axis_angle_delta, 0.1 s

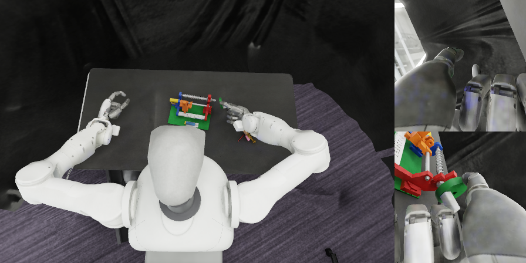R 477 -193 119, 38 92 -6, -30 18 94, 55, tips -45 -68 200, -43 -134 199, -17 -77 100, 3 -78 93, 23 -84 83. L 491 276 185, 52 -84 -18, 77 55 -34, 31, tips -45 75 198, -43 114 198, -20 75 101, 1 77 96, 18 80 85. Camera -9 -42 1240, 30 -2 -95, -2 -100 1

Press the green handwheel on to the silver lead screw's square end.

right position: 0.6 0.3 -0.8; rotation: 0.53 0.47 -0.71 4.9; gripper: 1.1; index: 0.0 0.0 0.0
left position: 0.0 0.0 0.0; rotation: 0.42 -0.06 -0.91 0.1; gripper: 3.2; thumb: 0.0 0.0 0.0; index: 0.0 -0.1 0.0; ring: 0.0 0.0 0.0; little: 0.0 0.0 0.0
